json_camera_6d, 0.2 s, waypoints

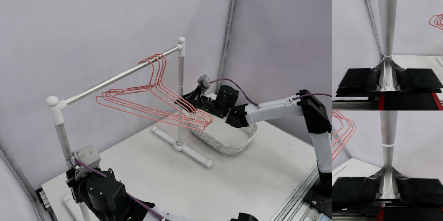R 53 -45 940, -88 -40 25, 46 -58 68, 19. L -254 173 615, -72 -44 53, 69 -39 61, 19. Camera 829, 0 -79 -61
{"right": {"position": [0.053, -0.045, 0.940], "rotation": [0.126, -0.712, -0.691, 0.458, -0.576, 0.677], "gripper": 0.019}, "left": {"position": [-0.254, 0.173, 0.615], "rotation": [0.062, -0.808, -0.587, 0.692, -0.389, 0.608], "gripper": 0.019}}

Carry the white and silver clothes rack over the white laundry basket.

{"right": {"position": [0.054, -0.088, 0.905], "rotation": [0.135, -0.710, -0.691, 0.451, -0.577, 0.681], "gripper": 0.000}, "left": {"position": [-0.252, 0.125, 0.577], "rotation": [0.088, -0.796, -0.599, 0.690, -0.386, 0.613], "gripper": 0.000}}
